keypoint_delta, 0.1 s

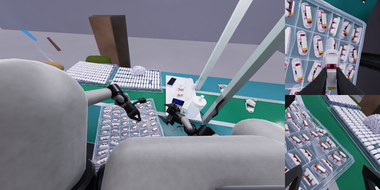R 128 509 352, -69 29 66, 54 -41 74, 80. L -22 547 311, 54 80 -28, 32 -50 -81, 13. Base. Camera 705, 0 72 69, 100 0 0

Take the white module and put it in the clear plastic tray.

R529496488498501497504499503 L495507451457534524466514507 B500500500
